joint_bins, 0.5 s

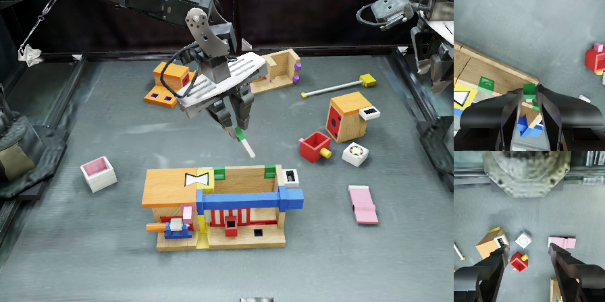R joints 0 -40 38 1 90 2, -4 -313 208, 0 0 -100, -100 1 0, 49. L joints -6 14 1 2 64 -131, -49 7 141, 2 -20 -98, 54 -82 18, 11. Camera -562 8 586, 72 3 -70, 1 -100 -3

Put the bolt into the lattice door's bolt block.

128 128 128 128 128 128 208 79 162 55 172 214 124 0
